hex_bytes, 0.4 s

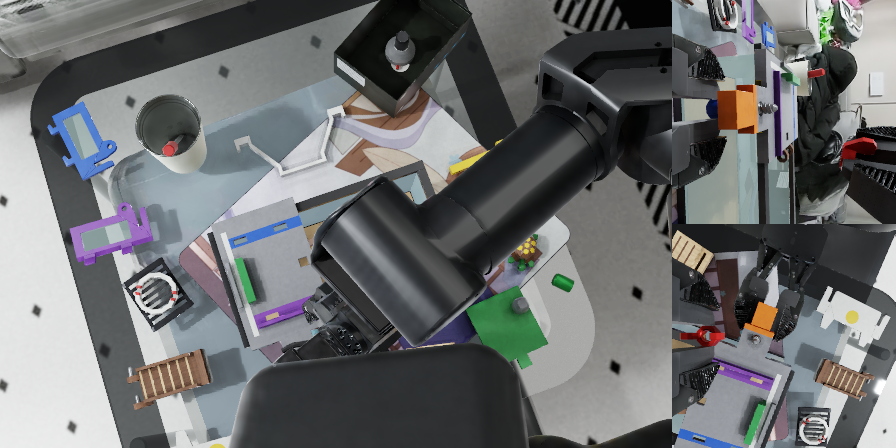R -5 970 81, -22 98 -3, -63 -12 76, 19. L -42 1097 59, -33 10 94, 94 1 33, 18. Camera 1174, 0 98 21, 100 0 0

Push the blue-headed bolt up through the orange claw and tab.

95186C8DB9526B1522FFF800800800800800800FFF
